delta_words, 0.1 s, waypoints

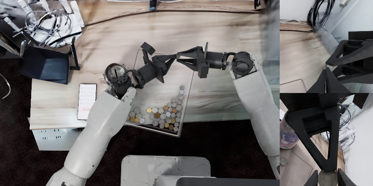R 137 1018 326, -96 21 16, -2 -66 75, 24. L 113 1018 325, 82 17 55, 53 -59 -60, 1. Camera 1244, 0 98 19, 100 0 0

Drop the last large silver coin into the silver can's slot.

R tipaway 0 open 13 L right 1 up 1 near 2 tipaway 0 close 1
